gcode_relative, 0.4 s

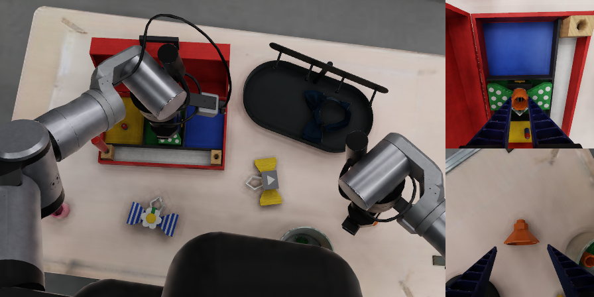R 262 -276 76, -15 -26 -95, -87 49 0, 81. L 403 158 48, 1 -10 -99, -100 -9 0, 27. Camera 137 10 1222, 18 2 -98, 14 -99 0

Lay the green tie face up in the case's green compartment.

T1 G91 G1 X0.0 Y0.0 Z0.0 A0.0 B0.0 C0.0 S82.1
T2 G91 G1 X-0.3 Y0.2 Z0.0 A-0.5 B0.3 C0.0 S41.6
